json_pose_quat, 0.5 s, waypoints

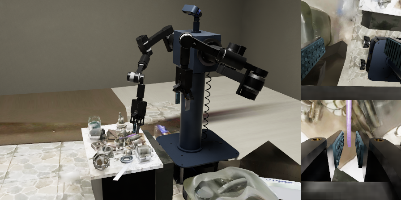R 433 53 35, 18 11 -98, 54 -84 0, 18. L 310 462 338, 1 -2 -100, 8 -100 2, 84. Camera 951 1737 894, -32 -88 -34, -94 34 0
{"right": {"position": [0.433, 0.053, 0.035], "rotation": [0.030, -0.954, -0.281, -0.102], "gripper": 0.018}, "left": {"position": [0.310, 0.462, 0.338], "rotation": [0.009, 0.999, 0.039, 0.002], "gripper": 0.084}}

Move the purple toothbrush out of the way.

{"right": {"position": [0.433, 0.054, 0.027], "rotation": [0.030, -0.954, -0.281, -0.101], "gripper": 0.000}, "left": {"position": [0.312, 0.454, 0.334], "rotation": [0.010, 0.999, 0.034, -0.002]}}
